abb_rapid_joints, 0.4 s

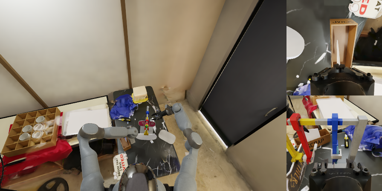R joints 6 65 -43 34 33 0 -77, 664 -119 248, 6 77 -64, 100 -8 0, 51. L joints -27 -65 96 -96 18 19 68, 518 156 148, 34 28 -90, -46 88 10, 2. Camera -47 -12 1398, 66 -1 -75, -1 -100 1
T_ROB_R: MoveAbsJ [5.9,64.8,-42.6,33.6,33.1,0.3,-77.3], vmax, fine, tool0;
T_ROB_R: g_MoveTo 51.4;
T_ROB_L: MoveAbsJ [-27.0,-64.8,95.8,-96.2,17.6,18.8,68.1], vmax, fine, tool0;
T_ROB_L: g_MoveTo 1.8;

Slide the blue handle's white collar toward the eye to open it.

T_ROB_R: MoveAbsJ [5.9,64.8,-42.8,33.5,33.4,0.6,-77.3], vmax, fine, tool0;
T_ROB_R: g_MoveTo 50.2;
T_ROB_L: MoveAbsJ [-24.7,-65.6,96.7,-94.4,18.6,19.5,66.7], vmax, fine, tool0;
T_ROB_L: g_MoveTo 0.0;
